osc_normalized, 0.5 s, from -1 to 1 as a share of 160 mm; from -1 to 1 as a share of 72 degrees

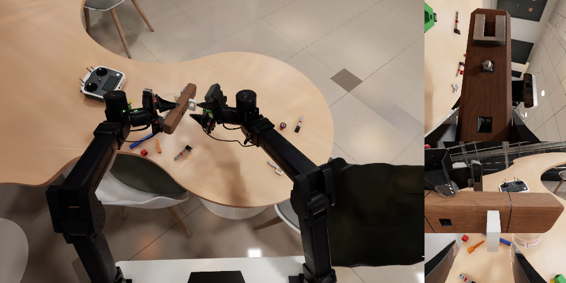R 533 49 205, 33 92 -19, 90 -37 -24, 58. L 515 117 228, 30 -93 -19, 17 -14 97, 52. Camera 48 6 877, 48 -1 -88, -3 -100 -1

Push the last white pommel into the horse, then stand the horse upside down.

[-0.040, -0.773, -0.352, -0.139, -0.022, -0.070, -0.35, -0.001, -0.003, 0.000, -0.004, 0.002, -0.005, 0.07]
